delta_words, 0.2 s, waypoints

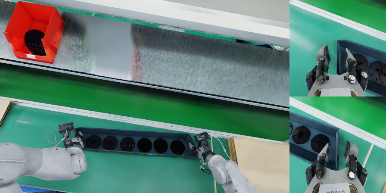R 390 951 306, -25 65 72, 94 0 33, 49. L -271 951 332, -26 60 76, 95 0 32, 48. Camera 1016, 10 84 53, 99 -11 0

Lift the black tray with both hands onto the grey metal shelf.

R down 9 tipaway 0 close 1 L right 1 down 8 away 1 tipaway 0 close 1
